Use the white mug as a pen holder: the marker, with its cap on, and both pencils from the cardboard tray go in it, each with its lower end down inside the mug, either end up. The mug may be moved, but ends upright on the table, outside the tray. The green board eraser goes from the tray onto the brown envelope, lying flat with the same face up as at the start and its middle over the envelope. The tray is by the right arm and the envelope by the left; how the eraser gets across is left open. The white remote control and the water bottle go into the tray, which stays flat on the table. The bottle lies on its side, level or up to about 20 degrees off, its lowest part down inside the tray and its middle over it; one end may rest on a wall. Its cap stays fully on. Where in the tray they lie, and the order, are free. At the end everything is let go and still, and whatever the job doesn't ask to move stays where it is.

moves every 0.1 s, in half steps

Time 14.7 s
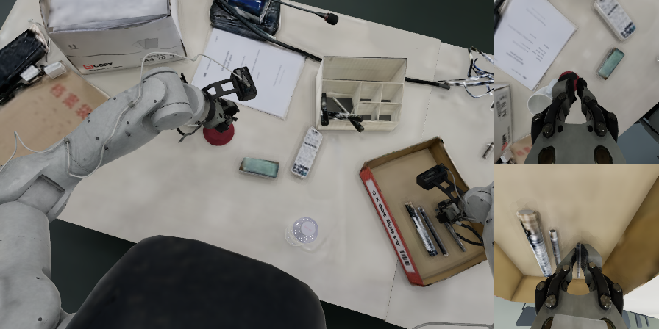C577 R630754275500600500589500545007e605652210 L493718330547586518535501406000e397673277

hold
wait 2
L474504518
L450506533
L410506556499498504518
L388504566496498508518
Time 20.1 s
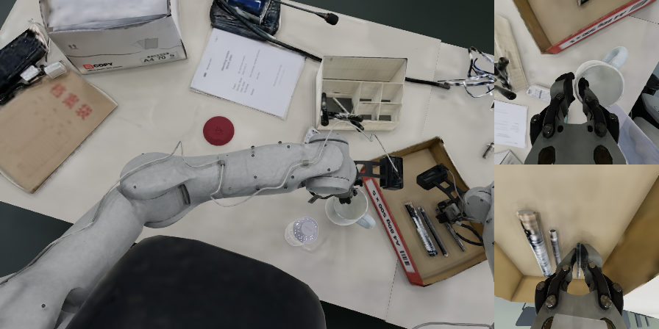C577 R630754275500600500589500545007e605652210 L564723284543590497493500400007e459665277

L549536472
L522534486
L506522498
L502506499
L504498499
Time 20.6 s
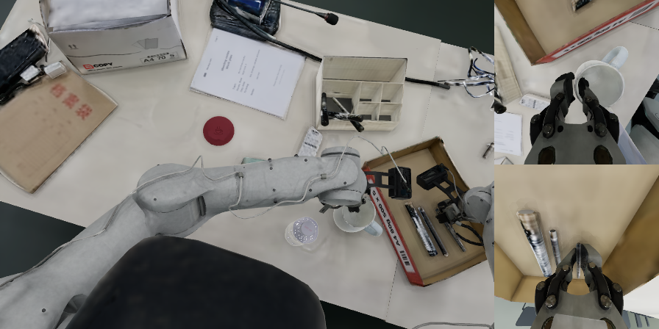C577 R630754275500600500589500545007e605652210 L571729280543590498494501400007e466664271

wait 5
L501510502
L500524500
L497528499
L497522499
L499512498498500501529
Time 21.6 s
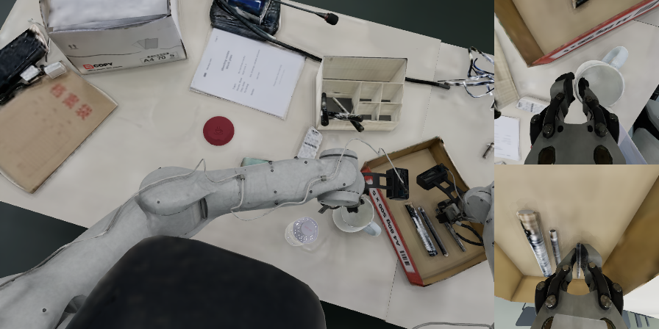C577 R630754275500600500589500545007e605652210 L571733281543590498493501400009e466665270

L499508498498500501529
L497504499500500500522
L496504501500500500505
L496504501
L496506501
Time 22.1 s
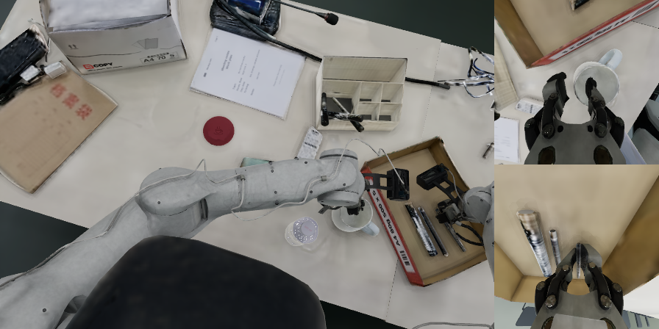C577 R630754275500600500589500545007e605652210 L571733280544590497493500400034e466665270

L496506501
L496504501
hold
hold
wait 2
R500478500 L489476500
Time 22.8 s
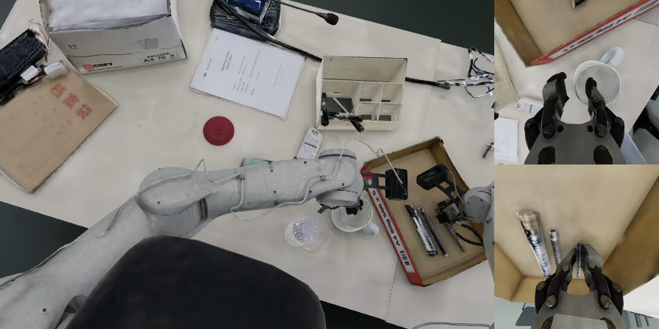C577 R630754275500600500589500545007e605652210 L571734280544590497493500400034e466666270

R498456501 L479452501
R479422512510504505494 L472434506
R458400519520506510494 L466428506
R442396521536508517494 L441444519501502504500
R432400522548510521494 L422464530501502508500
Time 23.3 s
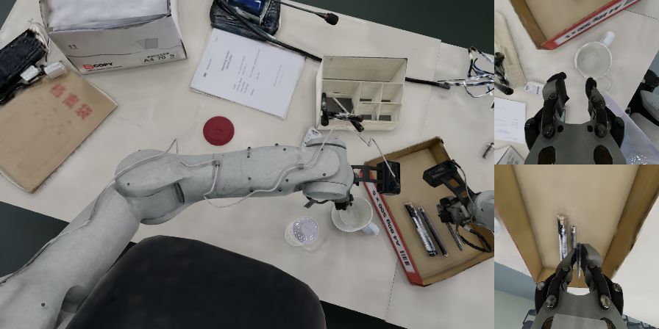C577 R620736276492598516592501540007e609645194 L559720283541591497493500400034e455664279

R425406516550512522494 L399492545502504518512
R421410516552510522494 L387510551503506526512e442474540
R417416513552510522494 L382526555505506530525e448468538
R418420508552512520494 L379534560505506532519
R415424505551512518494 L382544557505506532515
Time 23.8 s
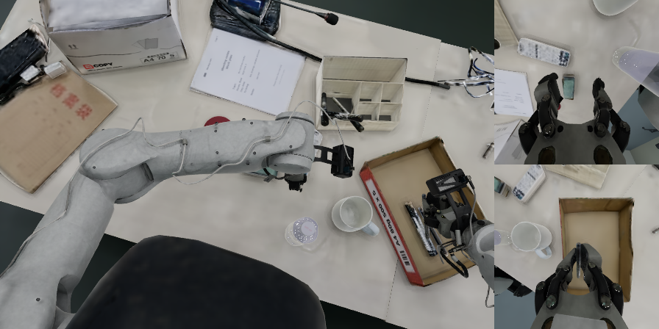C577 R600714281479577560595502530007e607641167 L529726295517599498487500401061e442660287

R410428503550510516494 L388550555505506532506
R406434500550510516494 L402558548502504525500e467482516
R404438498550510516494e479474452 L415562541502502516500e465484515
R399446496548510515494e486474473 L443556531503500509500
R392456490545508512494 L476550515
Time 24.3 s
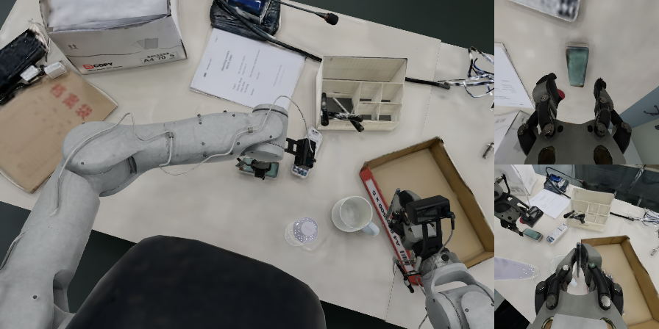C577 R577696282480538590598502520007e602637154 L510740305501600500485500401065e435659289

R400472489531506508494 L494530502
R413486489515502507494 L497510499e503476509
R443504495508498504494 Le505466513
R471518498 L499496509
R492516501
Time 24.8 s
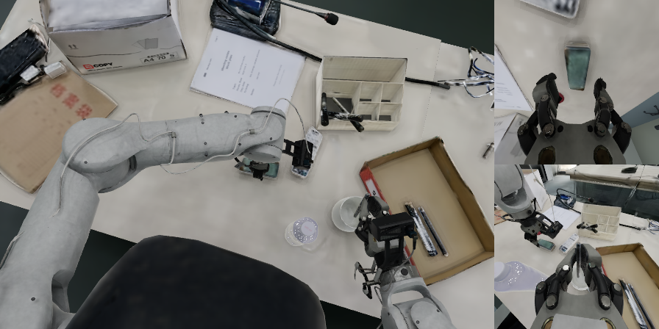C577 R562696280481527594598504519007e603638157 L509743305501600500485500401065e435656290

R501504502
R503498503
R503498503
R503498503
R503496503
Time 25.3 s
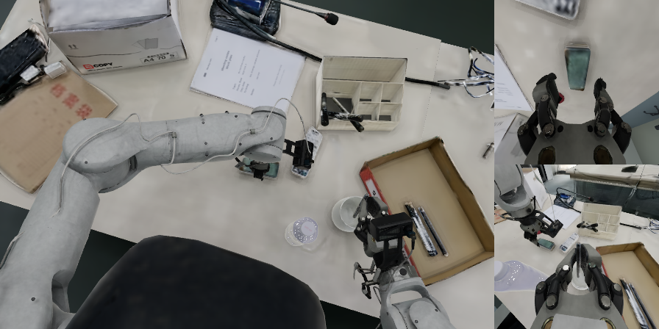C577 R562696280481527594598504519007e604638157 L509743305501600500485500401065e436656290

R501496504
R501498504
hold
hold
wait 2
R500522500 L499514498500508500500
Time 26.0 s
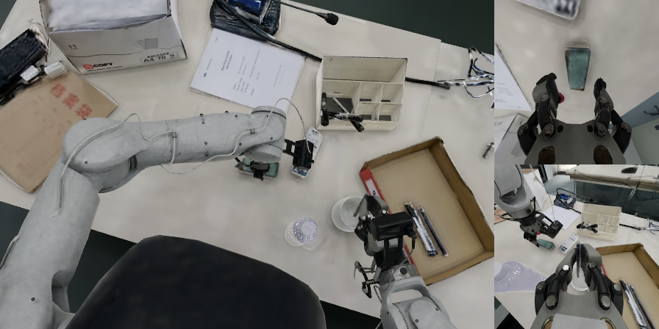C577 R562696280481526595598503519007e604639159 L509743305501600500484500401065e436656290

R498544501 L499528498500518500500
R497582492 L497540497500514500500
R497604491 L497544497
R498602488 L497536497e511504496
R498584488 L497526497e510500498
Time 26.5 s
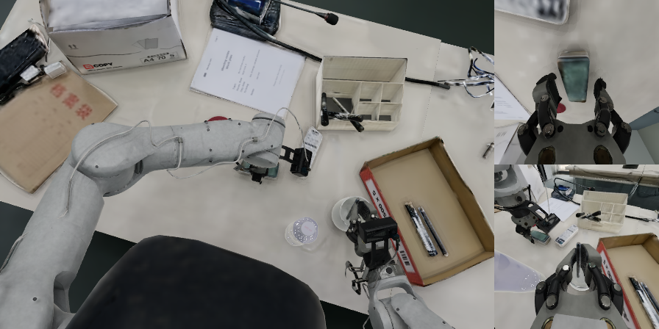C577 R562715280481526595598503519007e608645170 L509752304502600499477500403065e437658289

R498558490 L497512503501502502460
R497542492 L499506503500502500460
R499522496498500501519 L500504500500500500460
R499512496498500501519 L497502499500500500462
R499504498500500500515 L497502499500500500462
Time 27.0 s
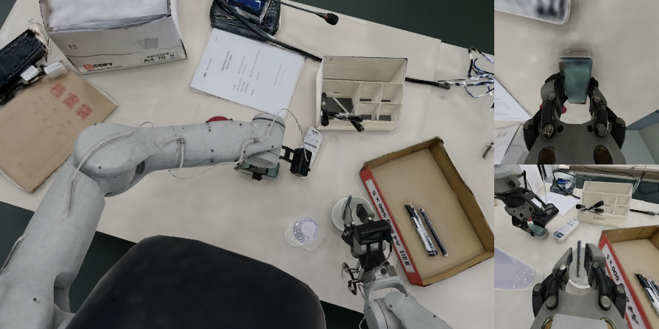C577 R562722279481527594598503519021e608648175 L509753305502600500476500403040e438658289

R499504498 L497502499500500500462
R499502498
R499502496
hold
hold
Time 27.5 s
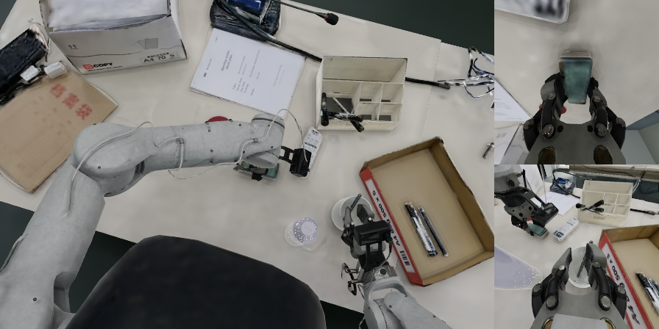C577 R562722279481527594598503519024e608647174 L509753304502600500476500403039e438658289

hold
hold
R503494480 L498480501
R509488459 L498458501
R530482449489500500500 L479442507
R548474451482498498500 L457438511502496499490
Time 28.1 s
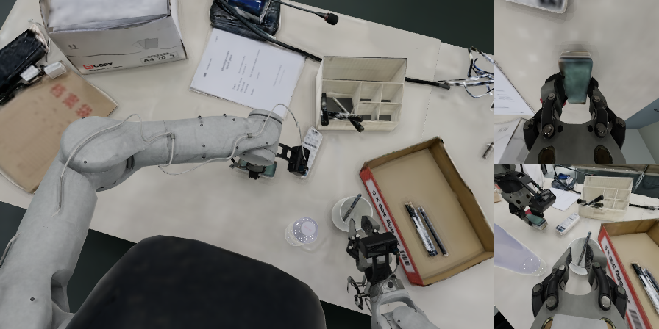C577 R564721271479530593598504520024e607643167 L507747304501600499476499403039e434655291

R577468472469498490500 L416442520500488500490
R593474488452496485500 L393446521500484500490
R602476506450494484500 L375458526502476499490e381454505
R602484517452492483500 L377464523501472497490e383456493
R602500525451492482500 L369474526500470500490
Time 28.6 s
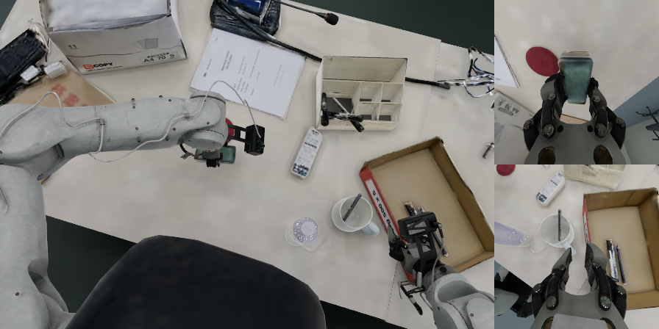C577 R587720266480572566597504525024e602636155 L477735310502600500497500400039e405645292

R599510528448492480500 L370478523500468500490
R592522533448492480500 L371484521500468500490
R588528537448492480500 L372488523500468500490
R579540535448490480500 L370492523500468500490
R573548538448490480500 L368494524500468500490
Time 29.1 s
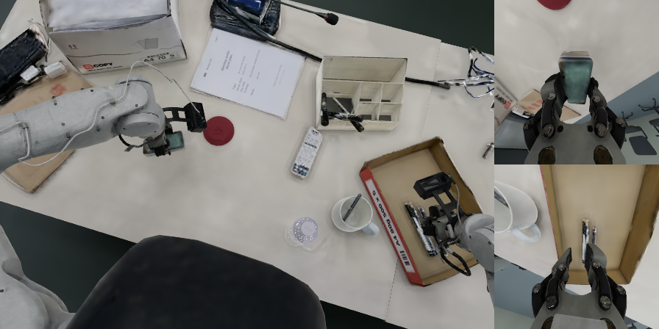C577 R609730271491597521595501532024e609645180 L444732317501600500525500403039e380640281

R565562534455494482500 L370498521500468500490
R559570534462496484500e482554628 L370502521500466500490
R536566519476498492500e480546581 L368506522500466500490
R510560511491500499500 L366508525500466500490
R506534500 L366510523498466501490
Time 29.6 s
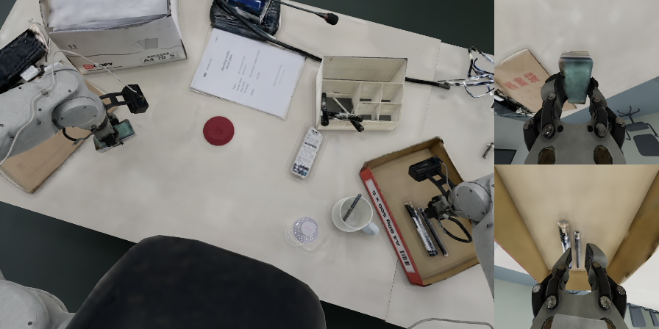C577 R619745276500600499594500535024e607654203 L412733323502600501551500414039e366637268

R502512499 L366514523498466501490
L365518525501466502490
L364522523501466502490e485510476
L366528523500472500490e493516486
L368534522500476500490
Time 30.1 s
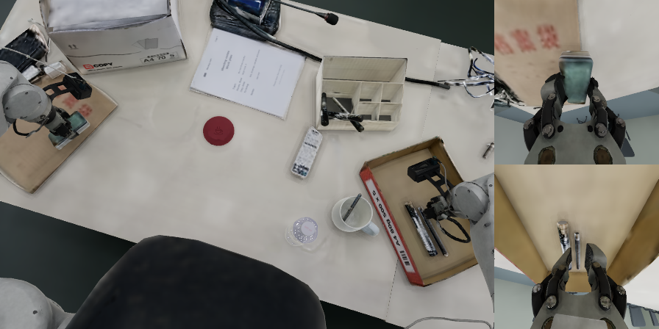C577 R619746276500600499594500535024e607654204 L379738329501600501572500430039e362638262

L389538517498482501490
L412542515500490500490
L452542509
L475540502
L498532501
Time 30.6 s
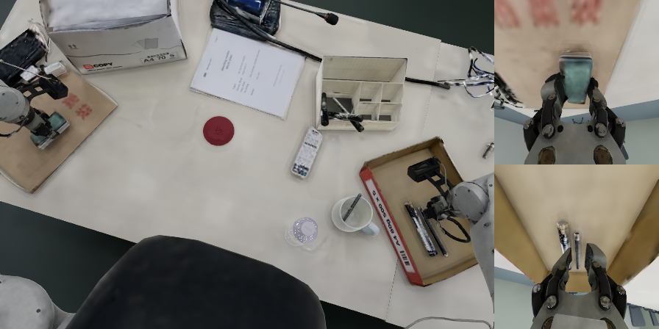C577 R619746276500600499594500535024e607654204 L364748332501600502576500435039e364642265

L498524501
Re503488503 L498512501498500501522
Re503488503 L500506500498500501522
L501502502500500500519
L503502501500500500505
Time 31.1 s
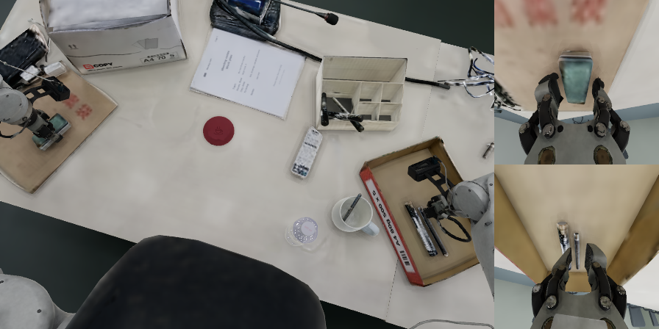C577 R619746277500600499594500535024e607653204 L364750332501600501576500435059e365644266

R501502496
hold
hold
hold
hold
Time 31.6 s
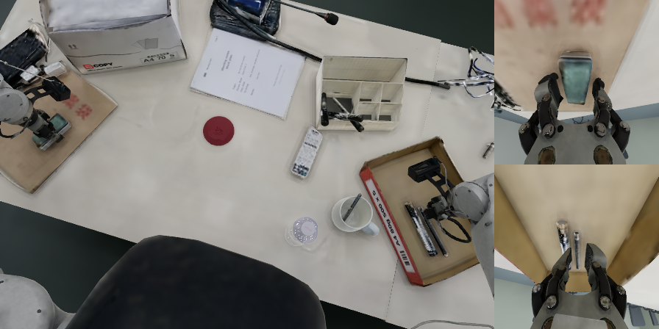C577 R619746276500600499594500535024e607653204 L364750332501600501576500435059e365644266

hold
hold
R500518500 L500482500
R500536500500496500500 L500464500
R501542496 L501430504
R501536496 L503408503
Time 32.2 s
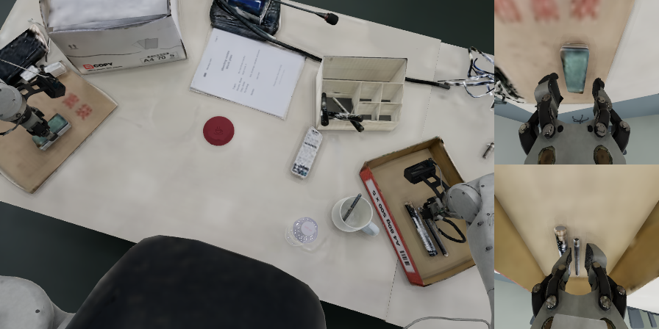C577 R619752276500600499593500536024e606655206 L364741331500600499576499435059e363640263

R501524497 L503398508
R501516496 L505400507
R501510497500500500475 L505420507
R501508497500500500475 L505440507
R501504497499500498486 L503470503
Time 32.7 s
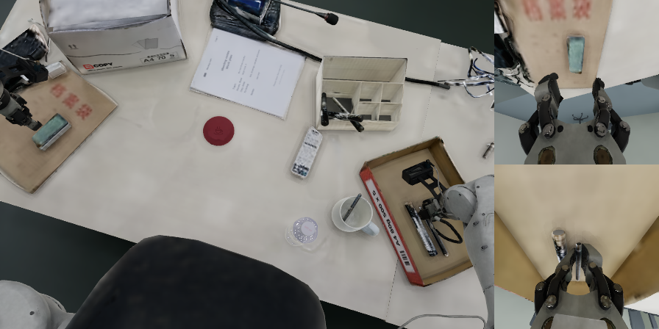C577 R619754276500600500593500536009e605656206 L364722332501600500576500435059e359635258

R501504497497500499491 L501488504
R499504498498500501491
R499504498498500501491
hold
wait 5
R499476498
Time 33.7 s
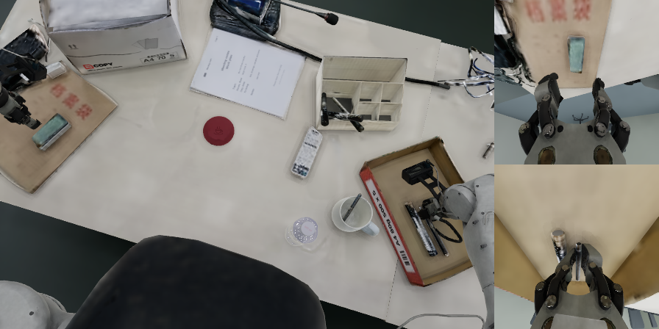C577 R619754276500600498593500536009e606655205 L364722332501600501576500435059e359634258

R497452499500500500491
R481412511519502506491
R463390520534504513491
R449388518547508517491
R443396518556508520491
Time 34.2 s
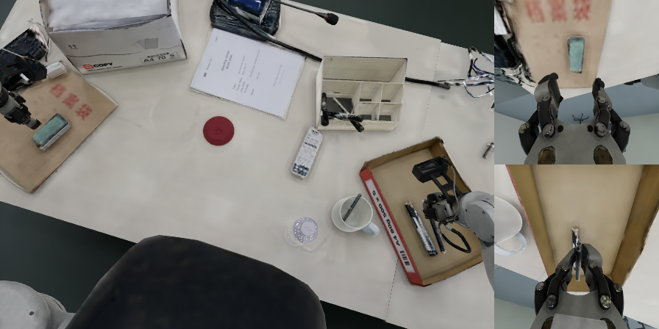C577 R610732279491597524595501532009e609648189 L364722332501600501576500435059e359634258

R438404512558508520491
R436408506555510518491
R427412505555508518491
R427414505555508518491
R423422500555508516491
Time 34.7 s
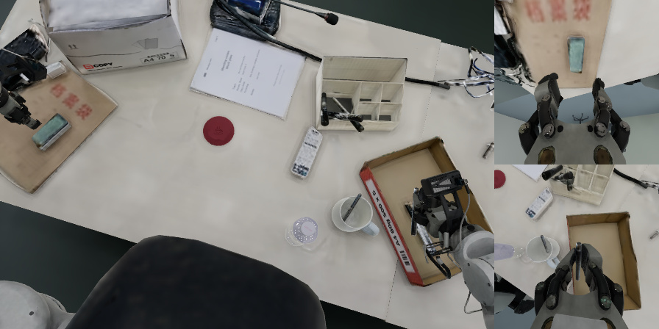C577 R593708284481568571597502524009e606639164 L364722332501600501576500435059e359634258

R422424501556508514491
R412430498554508515491
R408434497552508515491e491474482
R413456493536504511491e501482502
R418478489519500506491
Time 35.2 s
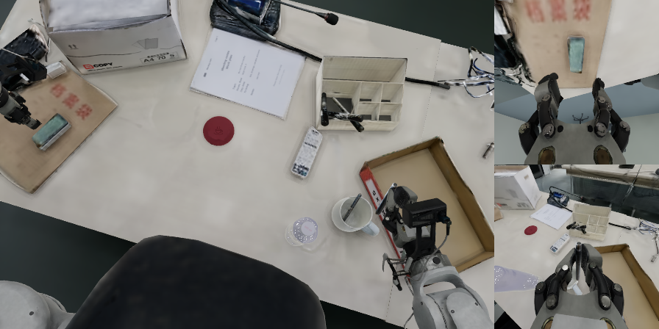C577 R575692284482531593598503518009e603633156 L364722332501600501576500435059e359634258

R447500496510500503491
R467520497
R489518500
R498506501
hold
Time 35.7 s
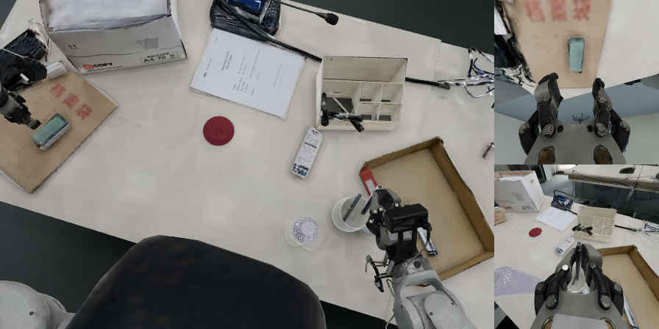C577 R567693283481527594598504519009e604635159 L364722332501600501576500435059e359634258

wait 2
R502520499
R501542497
R501580491
R500602489
R500598489
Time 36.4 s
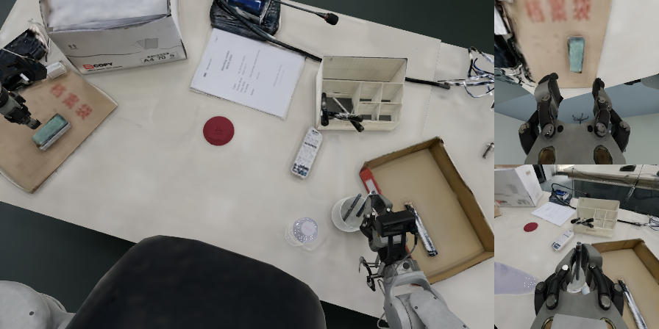C577 R568708282481526595598503518009e607641166 L364722332501600501576500435059e359634258

R499580492
R500554494
R500540494
R501520497500500500520
R500510500500500500520
